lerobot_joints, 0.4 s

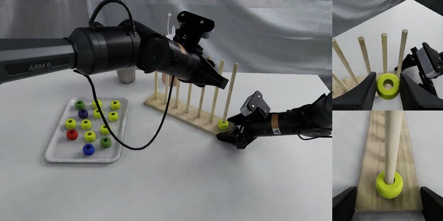R joints -15 131 -63 -89 -48 36, 432 -177 12, 39 72 -58, 87 -50 -2, 71. L joints -45 109 -89 1 21 -4, 401 -87 215, 61 -54 -58, -66 -75 0, 28. Camera -62 -20 513, 74 3 -67, 5 -100 2
{"right_j1.pos": -15.4, "right_j2.pos": 131.1, "right_j3.pos": -62.6, "right_j4.pos": -89.2, "right_j5.pos": -48.2, "right_j6.pos": 36.1, "right_grip.pos": 71, "left_j1.pos": -45.4, "left_j2.pos": 109.4, "left_j3.pos": -89.4, "left_j4.pos": 0.7, "left_j5.pos": 21.4, "left_j6.pos": -4.3, "left_grip.pos": 28}

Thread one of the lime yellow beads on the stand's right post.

{"right_j1.pos": -15.4, "right_j2.pos": 131.1, "right_j3.pos": -62.6, "right_j4.pos": -89.2, "right_j5.pos": -48.2, "right_j6.pos": 36.1, "right_grip.pos": 63, "left_j1.pos": -47.1, "left_j2.pos": 114.6, "left_j3.pos": -103.1, "left_j4.pos": 0.4, "left_j5.pos": 30.0, "left_j6.pos": -4.3, "left_grip.pos": 12}
